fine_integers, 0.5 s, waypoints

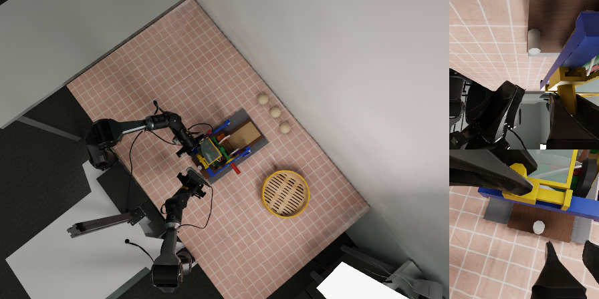R 287 -55 107, 52 19 -83, 22 -97 -9, 35. L 351 11 133, -3 -76 -65, 100 -5 0, 16. Camera 341 -178 1400, 9 11 -99, 78 -63 0
28743,-5497,10748,-28599,-2808,-8357,3506,35072,1055,13296,17517,16699,-8049,1579

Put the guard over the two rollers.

28774,-5485,10837,-28635,-2716,-8332,3436,34964,-1211,13373,17545,16468,-8057,0
